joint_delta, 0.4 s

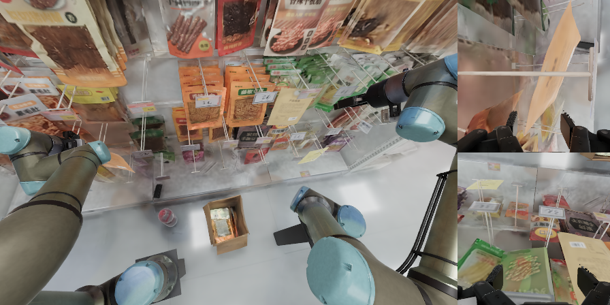R joints 45 -128 111 -96 -70 -42, 374 -420 854, 50 0 -87, -3 100 -2, 87. L joints 104 -80 116 -151 -98 -73, 542 609 576, 41 -3 -91, -91 6 -41, 55. Camera 24 160 1314, 45 -20 -87, -25 -96 9

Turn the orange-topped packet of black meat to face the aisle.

L498512502486501498499
